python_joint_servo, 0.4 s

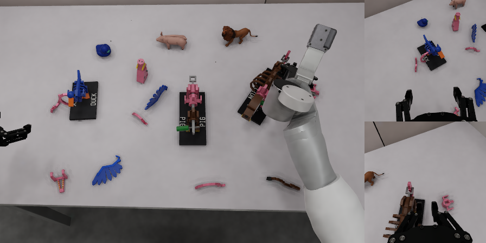R joints 36 16 -25 -87 68 41 -70, 603 -300 153, 72 -38 -58, -46 -89 1, 17. L joints 25 65 -39 -113 -54 60 -26, 451 360 209, 66 -30 -69, -42 -91 0, 72. Camera 156 -5 848, 41 0 -91, -3 -100 -1
right.servo_j([0.625, 0.283, -0.437, -1.510, 1.180, 0.722, -1.229])
right.gripper.move(0.017)
left.servo_j([0.437, 1.128, -0.673, -1.964, -0.939, 1.039, -0.449])
left.gripper.move(0.072)

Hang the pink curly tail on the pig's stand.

right.servo_j([0.793, 0.084, -0.462, -1.122, 0.999, 0.532, -1.194])
right.gripper.move(0.016)
